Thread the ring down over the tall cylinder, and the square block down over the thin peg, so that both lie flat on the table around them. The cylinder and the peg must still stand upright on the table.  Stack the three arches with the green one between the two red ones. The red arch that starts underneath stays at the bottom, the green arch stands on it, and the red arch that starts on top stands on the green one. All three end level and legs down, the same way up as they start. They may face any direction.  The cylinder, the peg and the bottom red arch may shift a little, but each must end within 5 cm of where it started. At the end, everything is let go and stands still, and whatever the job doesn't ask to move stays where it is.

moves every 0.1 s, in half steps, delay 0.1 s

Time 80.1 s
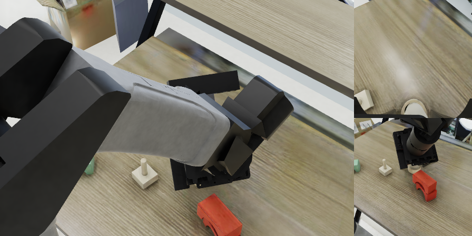C550 R512653352487576563598500520055

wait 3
R511480511504500496500
R524462520507500491500
R522446520507500489500
R522430518507500489500
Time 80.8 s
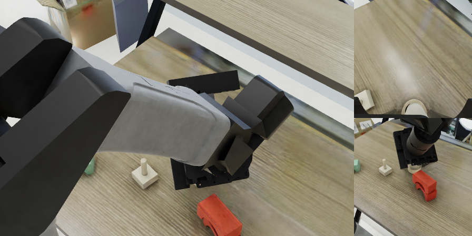C550 R512653352487576563598500520054

R515398515507500489500
R515370515509500487500
R521342512507492483500
R524332504502484480500
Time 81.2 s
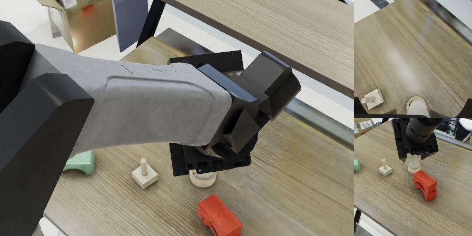C550 R511642351484578561598504520054

R529342485498474478500
R533356469494466474500
R544398450494464472495
R551440439493464470495
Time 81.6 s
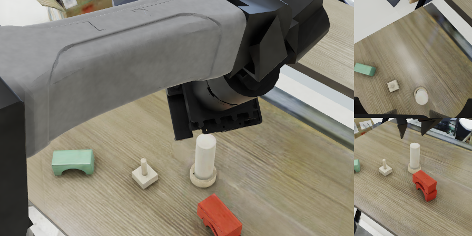C550 R511619346477581554595506531052

R550474425490464475500
R541484446492472477500
R538508458494472476500
R528532457492474483500
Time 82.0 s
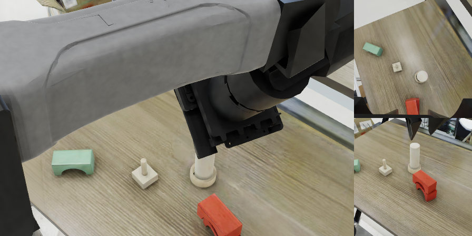C550 R515615336475585547590503543049

R519552444489476489500
R511554447487478493500
R509552463491480491500
R510546479493482491500
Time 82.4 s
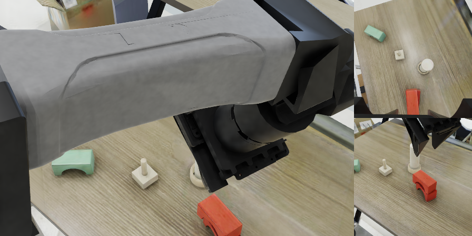C550 R516622329473586542586502551049

R509542483495486492500
R509534487495488492500
R509530487495490494500
R509526487495492494500
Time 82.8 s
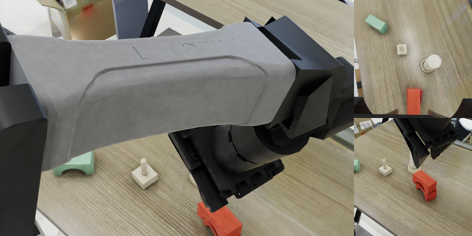C550 R516629328471587540583501556049

R509518489495494494500
R509516491495496494500
R509516493497498494500
R507520493495498494500
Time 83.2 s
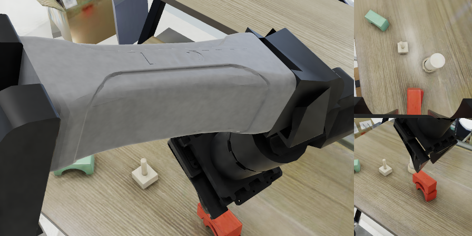C550 R516631328471587539581501558049

R505520493496498496500
R505514493496498496500
R505510493496498496500
R505506493496498496500
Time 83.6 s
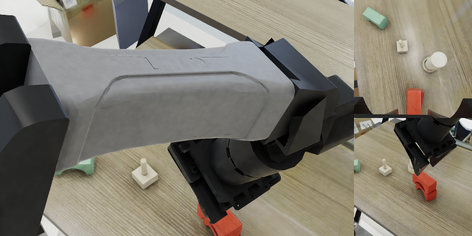C550 R516634328471587539581501558049

R508504495495498494500
R508504495495498494500
R507504493496498496500
R503502494
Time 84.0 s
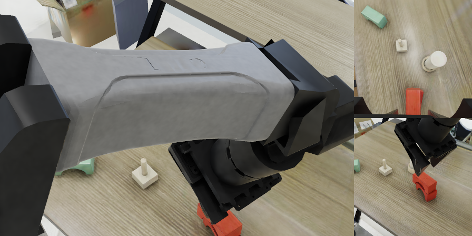C550 R517634327472588539581500558049

R504502496
hold
hold
hold
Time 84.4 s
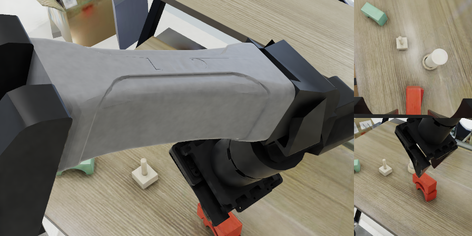C550 R517634327472588538581501558049

hold
hold
R500520504
R499560508
R492576505
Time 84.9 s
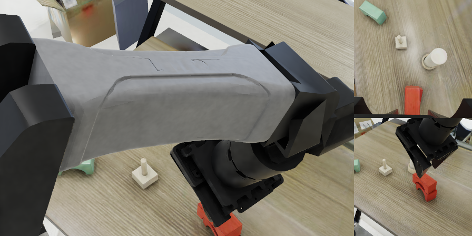C550 R518636327474589538581499559049

R484554499497500506500
R486520499
R496502504
R498500504
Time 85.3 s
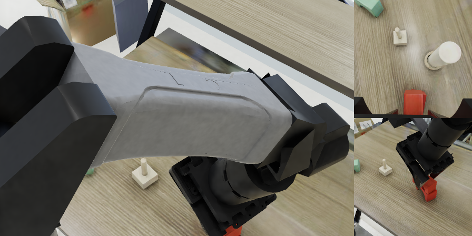C550 R517645327472588537581501559049

R496500504
R496500504
R496500502
hold
hold
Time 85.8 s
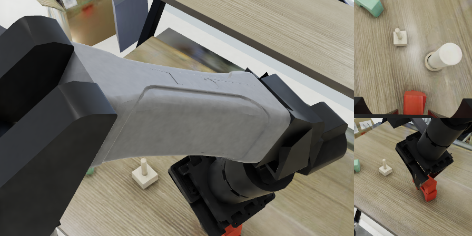C550 R517645327472588537580501560049

hold
R500498500500502500471
R500498500500500500471
R500498500502500498484
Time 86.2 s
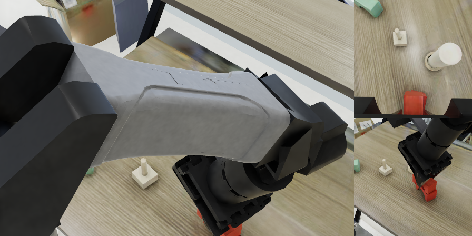C550 R516645327472588537581501559031

R500498500502500498493
R500498500502500500493
R500498500500500500493
hold
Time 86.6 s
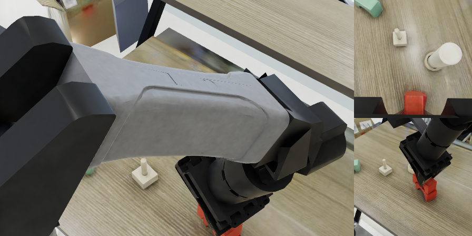C550 R516645327472588537581501559027

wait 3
R513482507503500494490
R523466514507500489490
R521450512507500489504
R521434510507500489500
R488440505505504493500
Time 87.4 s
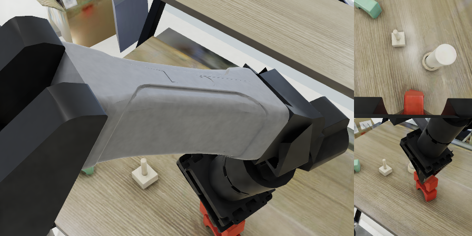C550 R517642328473589538581499559026

R458452502504510498500
R434462498500514504490
R421500495499520508490
R423534497499526508504
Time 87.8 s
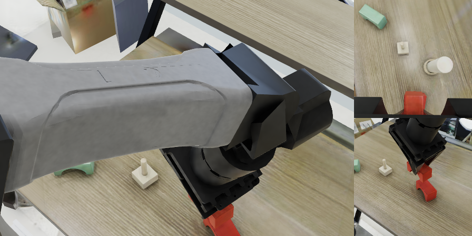C550 R511635328477589540582495557026

R430548500499528508500
R452532498499522508500
R473532494497520506500
R490536497496516504490
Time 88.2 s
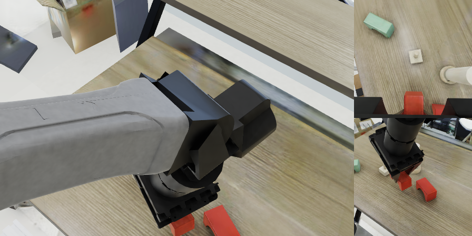C550 R501641328479588543587497548026

R488540495494512505490
R489536493495510507504
R492530495494508505500
R494526497496506504500
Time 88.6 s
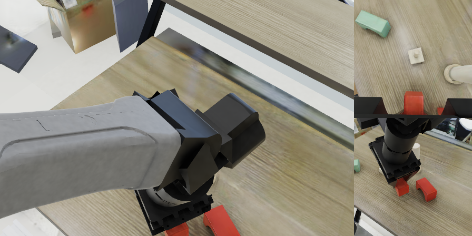C550 R499646328481588544590498544026

R496526496496504504500
R495526494494502505490
R498526496494502505490
R498526496496502502504
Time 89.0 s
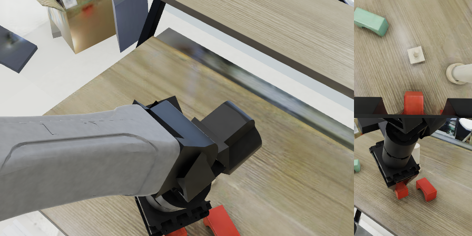C550 R499649328481588544591498542026

R498520496
R495516494494500505500
R498510496494500503490
R500508496
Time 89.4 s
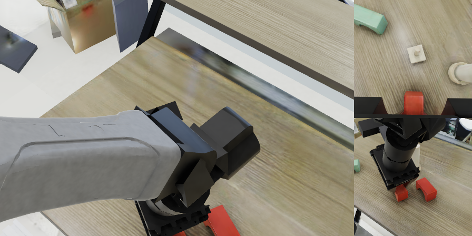C550 R499651328481588544591499542026

R500508498496500502504
R500506498
R500506498
hold
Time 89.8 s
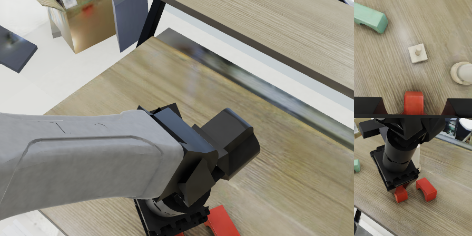C550 R498652328480588543591500542026

R502500500500502500490
hold
R502500500500500500504
R500500500500500500519
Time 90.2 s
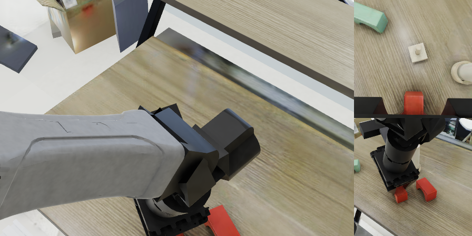C550 R499652328480588542591501542026

R502500500500500500519
R502500500500500500512
R502498500
R502498502
